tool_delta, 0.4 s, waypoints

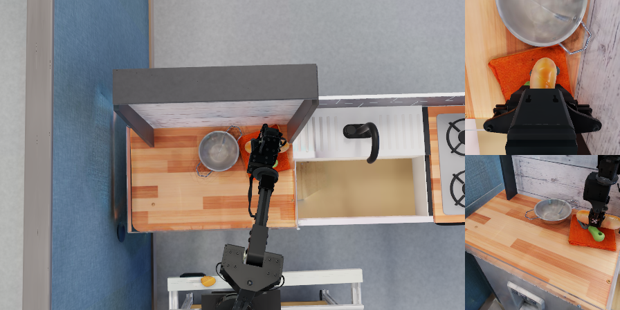R 76 1117 129, 0 100 7, -8 -7 99, 33. Camera 1156, 0 100 10, 100 0 0

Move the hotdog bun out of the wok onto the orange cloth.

R504495512503501499512
